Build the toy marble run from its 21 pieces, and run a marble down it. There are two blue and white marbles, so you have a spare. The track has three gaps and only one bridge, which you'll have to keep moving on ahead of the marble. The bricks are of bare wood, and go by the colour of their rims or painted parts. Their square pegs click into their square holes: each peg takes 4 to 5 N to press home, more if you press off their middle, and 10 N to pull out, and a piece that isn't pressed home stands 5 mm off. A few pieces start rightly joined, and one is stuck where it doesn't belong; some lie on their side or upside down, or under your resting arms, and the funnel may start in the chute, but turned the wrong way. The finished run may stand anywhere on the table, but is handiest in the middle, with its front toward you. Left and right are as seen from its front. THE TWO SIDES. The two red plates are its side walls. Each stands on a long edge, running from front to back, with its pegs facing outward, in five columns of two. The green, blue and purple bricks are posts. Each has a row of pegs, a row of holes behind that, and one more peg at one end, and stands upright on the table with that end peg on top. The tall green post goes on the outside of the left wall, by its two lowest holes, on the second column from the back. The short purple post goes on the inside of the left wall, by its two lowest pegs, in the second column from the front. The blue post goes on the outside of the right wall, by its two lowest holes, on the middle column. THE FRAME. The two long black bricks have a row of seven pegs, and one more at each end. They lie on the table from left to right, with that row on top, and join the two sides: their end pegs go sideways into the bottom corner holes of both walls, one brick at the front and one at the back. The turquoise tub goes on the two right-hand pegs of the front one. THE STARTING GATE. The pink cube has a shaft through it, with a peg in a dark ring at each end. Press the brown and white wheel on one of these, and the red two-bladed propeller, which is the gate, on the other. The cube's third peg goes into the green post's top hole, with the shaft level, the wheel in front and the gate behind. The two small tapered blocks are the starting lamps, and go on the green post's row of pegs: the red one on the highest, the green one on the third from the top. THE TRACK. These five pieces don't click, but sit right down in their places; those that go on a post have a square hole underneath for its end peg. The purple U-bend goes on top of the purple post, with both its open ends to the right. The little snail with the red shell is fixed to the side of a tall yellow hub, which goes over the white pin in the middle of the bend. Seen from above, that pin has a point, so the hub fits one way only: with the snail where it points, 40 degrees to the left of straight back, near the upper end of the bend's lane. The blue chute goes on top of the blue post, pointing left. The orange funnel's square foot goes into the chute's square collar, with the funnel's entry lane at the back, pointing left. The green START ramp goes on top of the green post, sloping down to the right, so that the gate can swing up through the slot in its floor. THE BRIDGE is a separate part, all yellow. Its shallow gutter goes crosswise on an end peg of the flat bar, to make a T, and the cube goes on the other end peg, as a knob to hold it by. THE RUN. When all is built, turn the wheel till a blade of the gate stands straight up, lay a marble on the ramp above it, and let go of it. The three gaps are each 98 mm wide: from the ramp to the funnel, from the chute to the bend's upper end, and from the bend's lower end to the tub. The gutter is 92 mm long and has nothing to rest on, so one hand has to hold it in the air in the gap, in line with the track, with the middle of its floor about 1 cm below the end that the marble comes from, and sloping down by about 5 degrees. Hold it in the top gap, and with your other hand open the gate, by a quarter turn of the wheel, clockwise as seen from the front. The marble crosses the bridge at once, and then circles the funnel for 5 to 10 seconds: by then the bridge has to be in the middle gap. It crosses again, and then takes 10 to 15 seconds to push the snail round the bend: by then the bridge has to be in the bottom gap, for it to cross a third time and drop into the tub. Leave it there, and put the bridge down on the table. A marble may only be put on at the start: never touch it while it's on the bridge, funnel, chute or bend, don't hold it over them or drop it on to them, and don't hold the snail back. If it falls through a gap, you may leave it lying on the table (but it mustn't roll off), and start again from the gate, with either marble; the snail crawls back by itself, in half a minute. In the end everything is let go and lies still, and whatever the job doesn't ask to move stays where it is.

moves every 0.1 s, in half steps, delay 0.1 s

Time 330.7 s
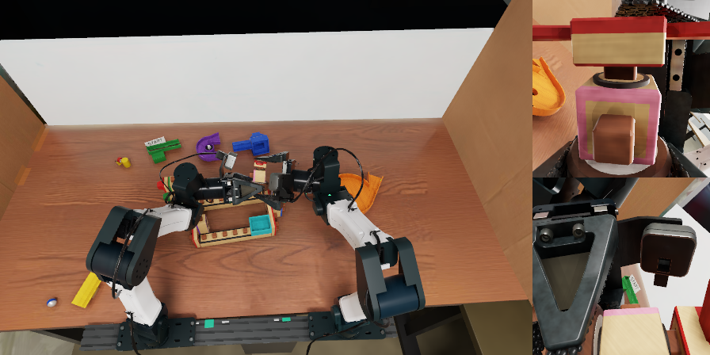C556 R497677369403512521506428569098 L502682366600496508503431428051

R501504516500508498500
R501504514500506498500
R501504514500506498500
R501504514500506498500
R501504514500506498500
R501504514500506498500
R501504516500506498500
R501504516500508498500
R501504516500506498500
R501502514500506498500
R501502514500506498500
R501502516500508498500
R501502516500508498500
R501502514500506498500
R501502514500506498500
R501502514500506498500
R501502514500506498500
R501502514500506498500
R501502514500506498500
R501502516500508498500
R501502516500508498500
R501504512500506498500
R501502510
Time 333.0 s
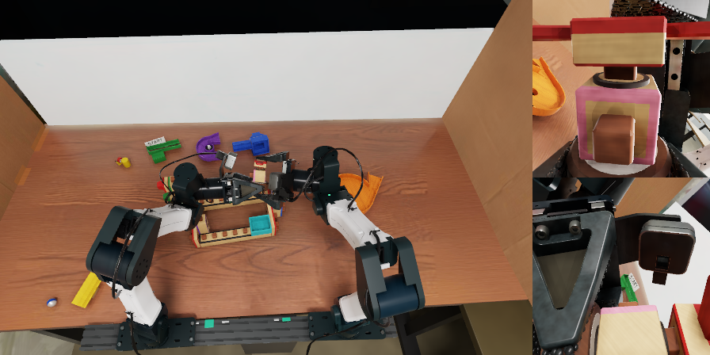C556 R497677370403513522506428569098 L502682366600496508503431428051

R501502510500504500460
R501502510500504500460
R501504510498504500460
R502504508500504498460
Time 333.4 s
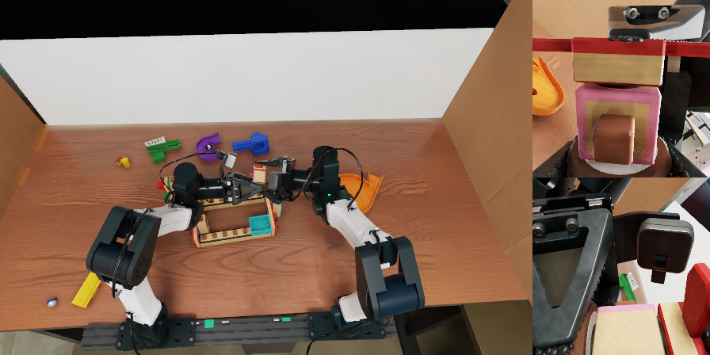C556 R497677370403513523507427569071 L502682366600496507502431428051

R502504508500504498460
R502504508500504500460
R502504508
R502504508
R502504508
R502504508
R502504508
R502504508
R502504508
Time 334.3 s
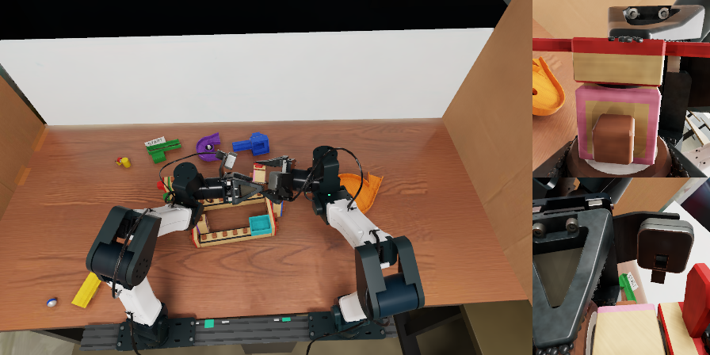C556 R497677370403512523507427569071 L502682366600496507503431428051

R502504506
R502504506
R502504504
R502504504
R502504506
R502504504
R502504504
R502504504
R502504504
R502504504 L500500500500500500520
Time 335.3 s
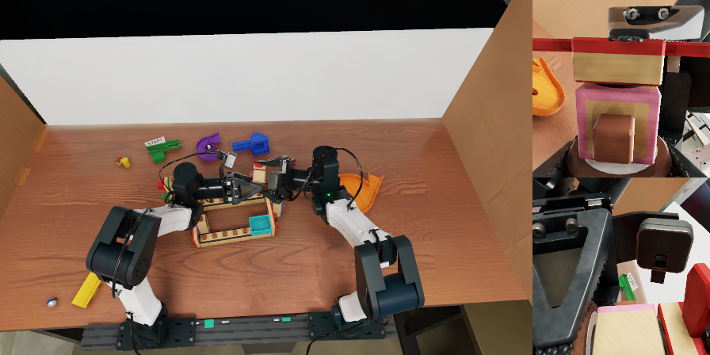C556 R497677370403512523507428569071 L501682366600496507503431428051

R502504504 L500500498500500500520
R502504504 L490500497500500500517
R502504500 L480502499
L470502496
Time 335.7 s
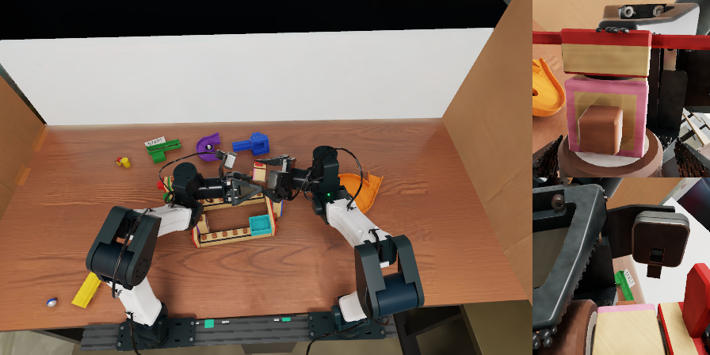C556 R497677372404513525508427568071 L501682366600496508503431427070

R500502496 L460502496
R500502496 L447494489500498502500
R500502496 L435484484502496502500
R500502496 L425466478508490502500
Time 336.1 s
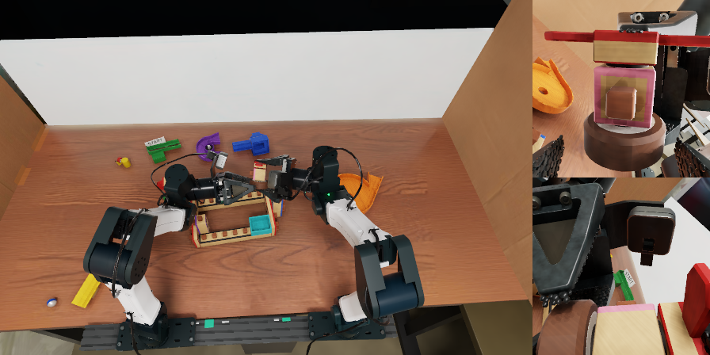C556 R497677372404513525508427568071 L495682367599496511505431428070

R500502496 L419458477510482503500
L431460474512484505500
L434464468516480507500
L430468464520478507500
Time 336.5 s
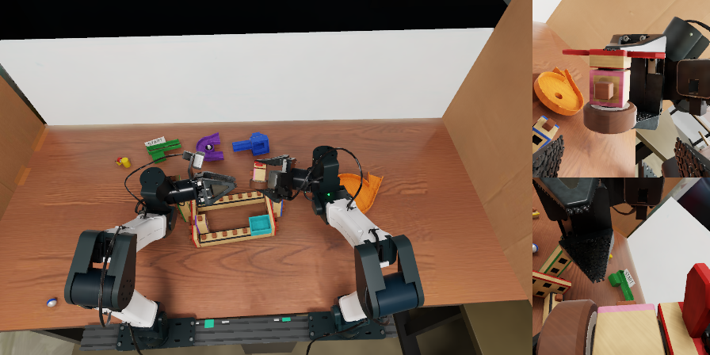C556 R497677372404513525508427568071 L482677365597497523515432428070

L432470464522478507500
L432476460522474509500
L433486454519472511500
L444488459519476511500
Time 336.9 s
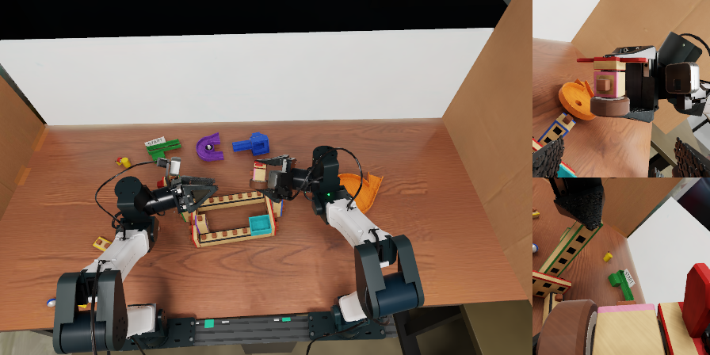C556 R497677372404513525508427568071 L470672359593498538528436428070

R492504498494496500490 L446494457521474513500
R484506499490496499490 L443506451519470513500
R484502501492496500490 L456506459517476513500
R474496503490494501490 L458512464519472515500
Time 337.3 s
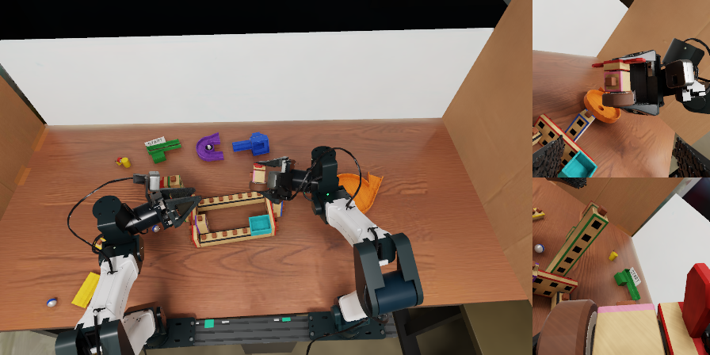C556 R497680371404515523507430571071 L460671352585499552543443430070

R466492506486494501490 L454526463517466517500
R448494507476490501490 L447532473517460519460
R437496510470488502490 L447528489519458523460
R427498512466488502490 L445528515517456525460
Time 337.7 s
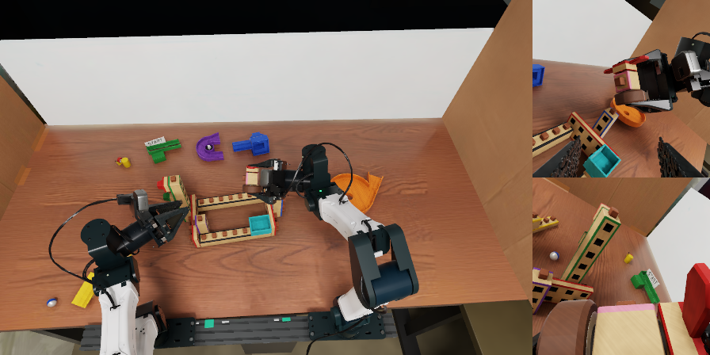C556 R491683371403518517503439580071 L453675345574501567559451436040

R423502512460488502490 L442530531514456527470
R421502511458486502490 L437528544512454529483
R421502511456486501490 L433528552508452531500
R421502509456486501490 L429532556504452532500
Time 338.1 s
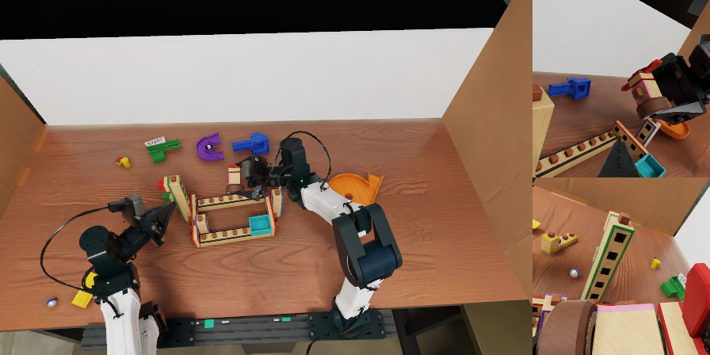C556 R479686373402521505496459591071 L445678350558503582577463447000

R420502505454486501490 L427534556500452532500
R418500503454484501490 L429530550500454536500
R418502503452484501490 L431524546500454538500
R420500499460486502490 L431520542500456540500
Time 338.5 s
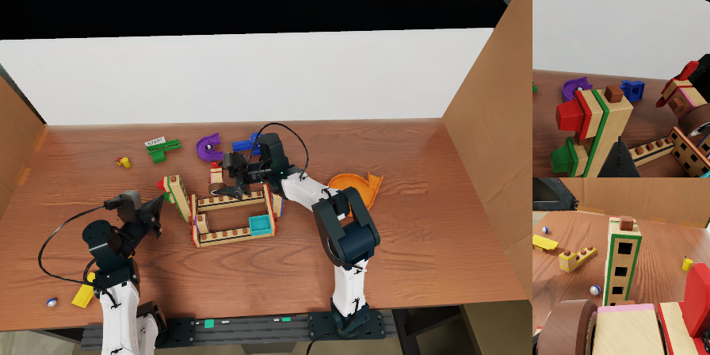C556 R466690374403521493489482598071 L435684358536511593591474468000

R426496496468488502490 L434514538498460540500
R446488493480492503490 L448502529500470534500
R458480496490496503490 L462492532502476530500
R466478498 L472486534504480526500
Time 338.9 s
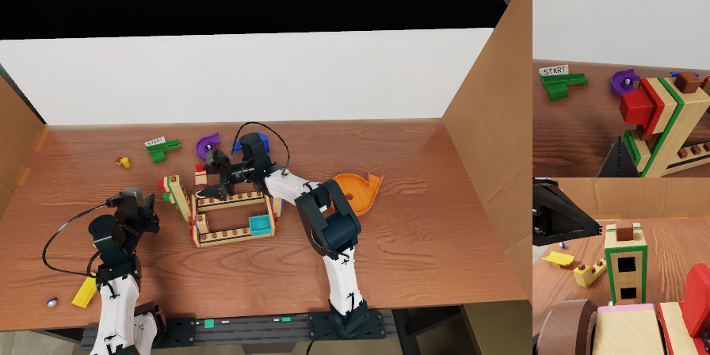C556 R456693374403520484484500599071 L427691363516520597598487487000

R466480500 L478486535503482524500
R470484500 L480486529503484520500
R478486505 L487482525503490516500
R484486507 L495474524507494512500
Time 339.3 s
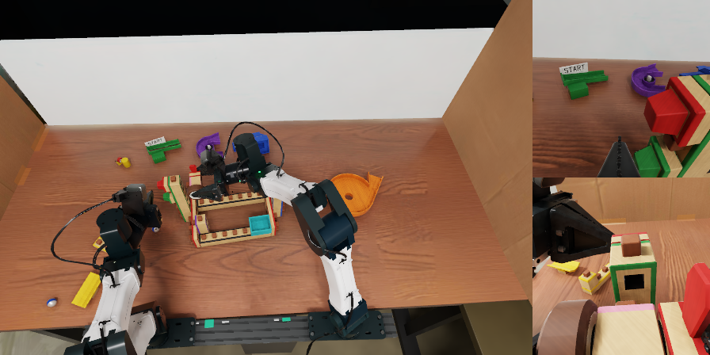C556 R452692372404519482482502598071 L424694367506523597600495495000

R487484509506502502490 L503474522508498508500
R487486509506502502490 L507476522506500506500
R487486509506502502490 L507476522506500506500
R487488509506502502490 L505474520506500504500
